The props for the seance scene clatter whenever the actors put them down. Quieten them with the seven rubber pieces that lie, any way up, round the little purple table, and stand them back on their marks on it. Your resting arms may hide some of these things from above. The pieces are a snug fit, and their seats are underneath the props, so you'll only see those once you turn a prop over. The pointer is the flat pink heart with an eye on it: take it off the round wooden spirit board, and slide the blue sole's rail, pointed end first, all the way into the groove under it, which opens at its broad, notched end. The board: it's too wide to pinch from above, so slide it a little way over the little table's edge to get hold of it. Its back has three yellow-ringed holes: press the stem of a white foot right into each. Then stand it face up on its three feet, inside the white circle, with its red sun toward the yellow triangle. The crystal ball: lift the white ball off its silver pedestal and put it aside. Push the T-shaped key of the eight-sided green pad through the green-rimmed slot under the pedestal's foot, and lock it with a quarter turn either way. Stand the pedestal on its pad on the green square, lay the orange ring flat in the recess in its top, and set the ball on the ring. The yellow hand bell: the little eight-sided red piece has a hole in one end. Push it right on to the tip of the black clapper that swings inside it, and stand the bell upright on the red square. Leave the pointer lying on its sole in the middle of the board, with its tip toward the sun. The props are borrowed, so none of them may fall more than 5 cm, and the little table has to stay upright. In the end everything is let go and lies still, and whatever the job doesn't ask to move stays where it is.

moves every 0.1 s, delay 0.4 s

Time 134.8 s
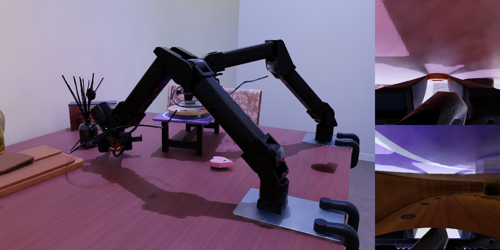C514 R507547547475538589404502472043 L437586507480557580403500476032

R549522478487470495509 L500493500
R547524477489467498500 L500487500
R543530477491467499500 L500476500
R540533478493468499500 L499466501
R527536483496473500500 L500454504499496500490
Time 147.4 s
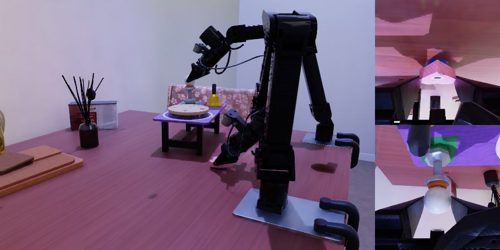C514 R501535561433570523467499406044 L521583468434570528461500408051

R501501500500500499512 L502502500
L501502500
hold
hold
hold
L503495499
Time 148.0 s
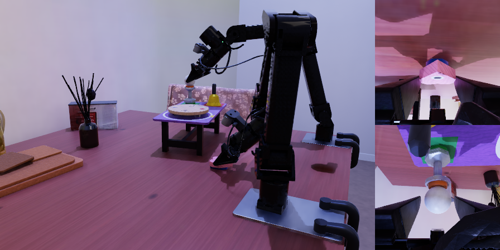C514 R501535561433571523467499406057 L521583468434570528461500408051

L504489498
R502496499 L506477498
R504490498 L504466499
R509481496 L503451509499500505490
R514473496 L502443516496501506490
R519474500 L497438524495501507490
R523480505 L492439527493501507490
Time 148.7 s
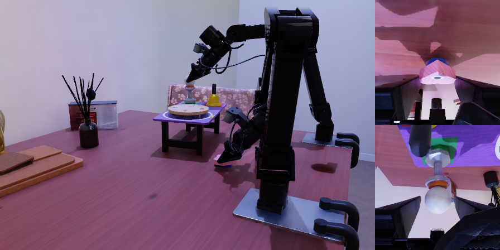C514 R501534561434571523467499406057 L524579468438573528460501408051

R526484509 L481444532491499506490
R529485509 L473449535490497505490
R522489506 L468460540495496503490
R515493504 L467467543500496503490
R507498501 L462472545504496503490
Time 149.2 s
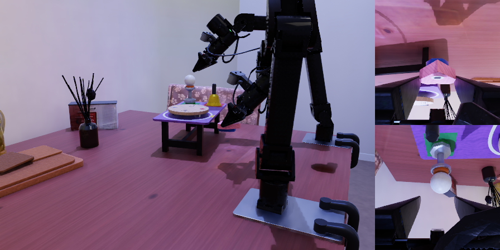C514 R509524561433571523467499406057 L526555480438574525458495409051

R504500500 L458474546506496504490
R502499500 L457485540506495505490
R502499500 L460494535506495505490
R502499500 L471506521504497504490
R502499500 L481513511503498504490
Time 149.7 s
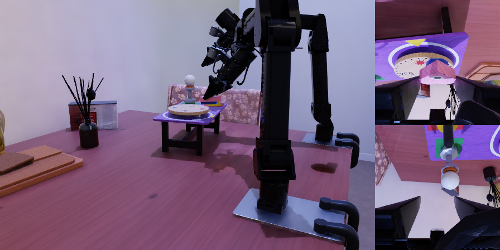C514 R516520564433571523467500406057 L513540503437575520464495407051

L488513504502499505490
L490512502501499505490
L490505502501498504490
L491502501501498504490
L490503500500499503490
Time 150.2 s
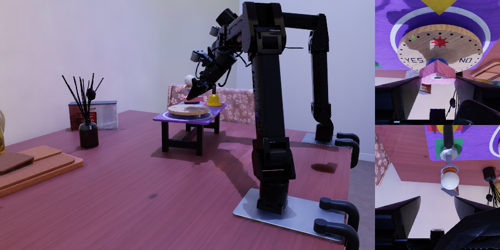C514 R516520564433571523467499406057 L501544514436574522467500405051

L490503500
L491503498
L492503498
L493503497497499501490
L494503497498499501490
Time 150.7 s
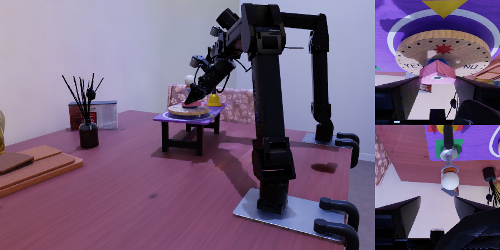C514 R517520564433571523467499406057 L499547516434571524468502405051

L494503497498498501515
L494503497498498501515
L494503496497498501512
L496496498499499503500
L497494500501499503500
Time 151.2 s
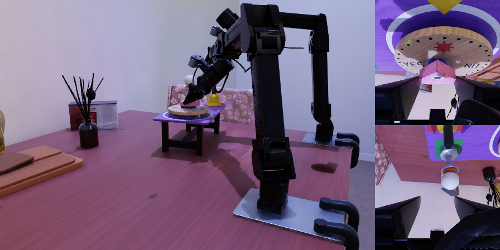C514 R516520564433571523467499406057 L499547516434571525467503406052

L497494500
L498495501
L502491500
L505486499
L513481495
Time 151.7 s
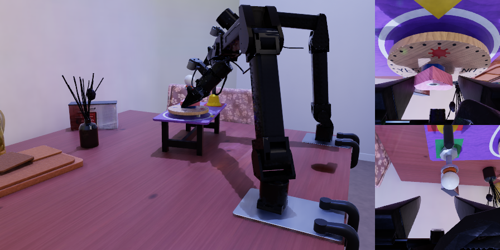C514 R516520564433571523467499406057 L497549515434572522469500405065

L518479493
L526481489
L530483487
L524488489
L515492492
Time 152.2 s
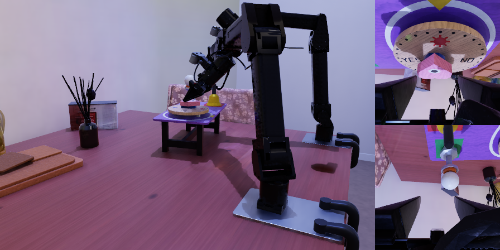C514 R516520564433571523467499406057 L500543515433571523468500405065

L506497494
L503499497
L501499498
hold
hold
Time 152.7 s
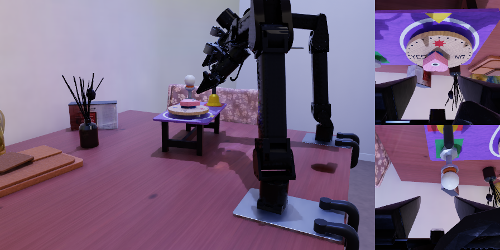C514 R516520564433571523467499406057 L510537511433571523468500405065

hold
hold
hold
hold
hold
hold
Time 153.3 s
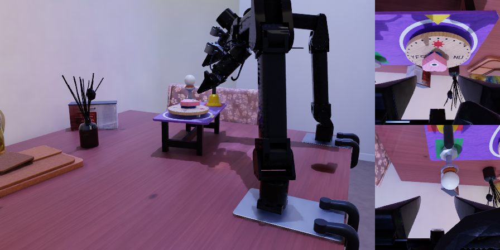C514 R516520564433571523467499406057 L511537510433571522469500405065

hold
hold
hold
hold
hold
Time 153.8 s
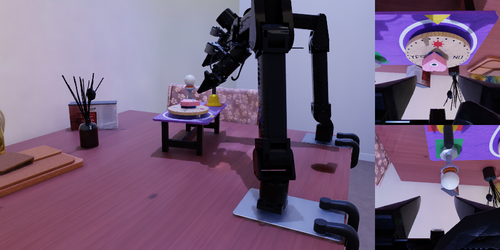C514 R516520564433571523467499406057 L511537510433571522469500405065

done
